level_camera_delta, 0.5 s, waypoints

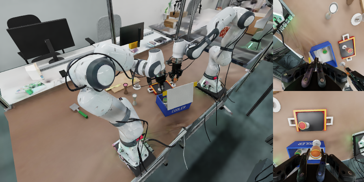R 357 773 941, 6 98 -16, 93 0 36, 43. L 208 711 732, 26 97 0, -1 0 100, 0. Camera 964, 0 70 72, 100 0 0

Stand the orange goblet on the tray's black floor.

R468511567500498500460 L500500500
